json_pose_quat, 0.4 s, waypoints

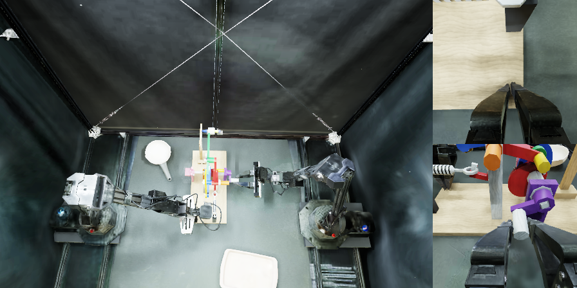R 171 -97 74, 2 97 -25, 100 -1 6, 15. L 15 73 21, 1 -36 -93, -100 -2 0, 0. Camera -218 11 1249, 43 -1 -90, 2 -100 2
{"right": {"position": [0.171, -0.097, 0.074], "rotation": [0.413, -0.550, -0.570, -0.450], "gripper": 0.015}, "left": {"position": [0.015, 0.073, 0.021], "rotation": [0.130, 0.701, -0.689, 0.132], "gripper": 0.000}}

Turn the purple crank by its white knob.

{"right": {"position": [0.171, -0.096, 0.103], "rotation": [0.416, -0.548, -0.571, -0.448], "gripper": 0.000}, "left": {"position": [0.014, 0.078, 0.013], "rotation": [0.122, 0.702, -0.691, 0.124]}}
